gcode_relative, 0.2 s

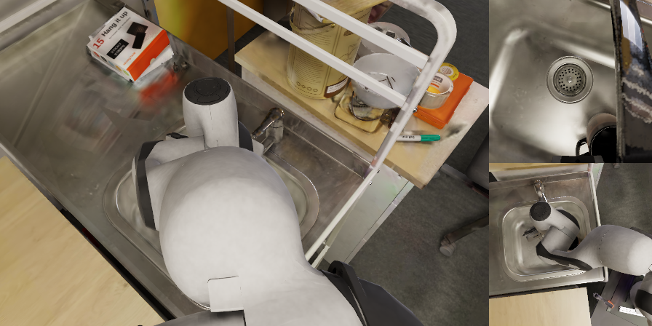R 542 -69 118, 0 0 -100, -59 -80 0, 0. Camera 156 -14 837, 49 -14 -86, -28 -96 -1

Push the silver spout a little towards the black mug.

G91 G1 X-15.1 Y-13.9 Z0.4
